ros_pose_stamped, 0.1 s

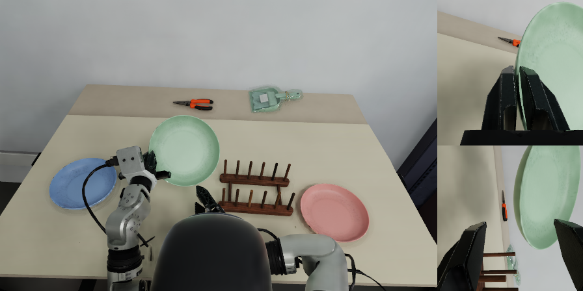R 341 59 122, 83 55 -9, 15 -6 99, 57. L 419 188 184, 99 3 -12, 7 -95 29, 5. Camera -66 2 731, 70 2 -72, 6 -100 3
right_pose: {position: {x: 0.3409, y: 0.0591, z: 0.1218}, orientation: {x: 0.394, y: 0.626, z: 0.613, w: 0.280}}
right_gripper: {position: 0.0571}
left_pose: {position: {x: 0.4191, y: 0.1882, z: 0.1840}, orientation: {x: 0.738, y: 0.124, z: 0.658, w: 0.088}}
left_gripper: {position: 0.0052}

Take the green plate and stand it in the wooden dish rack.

right_pose: {position: {x: 0.3640, y: 0.0714, z: 0.1246}, orientation: {x: 0.358, y: 0.645, z: 0.604, w: 0.300}}
right_gripper: {position: 0.0566}
left_pose: {position: {x: 0.4189, y: 0.1884, z: 0.1838}, orientation: {x: 0.738, y: 0.124, z: 0.658, w: 0.088}}
left_gripper: {position: 0.0000}
